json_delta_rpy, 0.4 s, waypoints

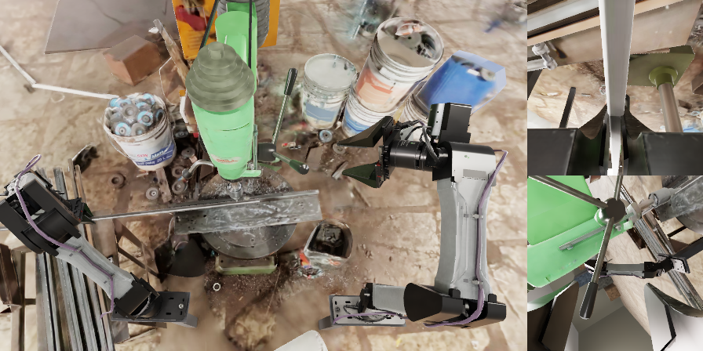R 269 -183 403, 45 75 -48, -44 -29 -85, 71. L 256 570 9, -3 -5 -100, 99 14 -4, 9. Camera -98 7 933, 51 -1 -86, 2 -100 2

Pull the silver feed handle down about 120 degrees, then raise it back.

{"right": {"position": {"x": -32.6, "y": 35.6, "z": 37.4}, "rotation": {"roll": 14.8, "pitch": 7.4, "yaw": 6.8}, "grip": 0.74}, "left": {"position": {"x": 6.4, "y": 33.9, "z": 15.8}, "rotation": {"roll": 2.6, "pitch": -1.8, "yaw": 1.9}, "grip": 0.00}}
